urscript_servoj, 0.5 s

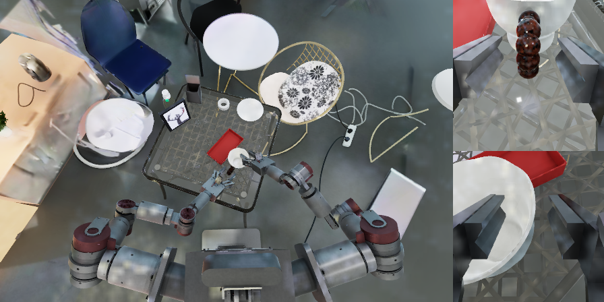R joints 126 -82 -112 -89 20 69 21, 480 -81 81, 61 42 -67, 42 -89 -18, 37. L joints 53 83 0 -95 19 68 -82, 390 9 72, 66 -50 -56, -60 -80 0, 45. Camera 35 24 1286, 36 0 -93, -2 -100 -1
servoj([2.1994, -1.4251, -1.9527, -1.5577, 0.3473, 1.2079, 0.3679]) # right
rq_move(141) # right
servoj([0.9185, 1.4442, 0.0034, -1.6525, 0.3334, 1.1837, -1.4364]) # left
rq_move(115) # left

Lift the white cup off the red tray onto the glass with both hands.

servoj([2.2161, -1.4253, -1.8943, -1.7578, 0.3534, 1.4318, 0.3862]) # right
rq_move(137) # right
servoj([0.9103, 1.4447, -0.0248, -1.8708, 0.2931, 1.3837, -1.3390]) # left
rq_move(113) # left
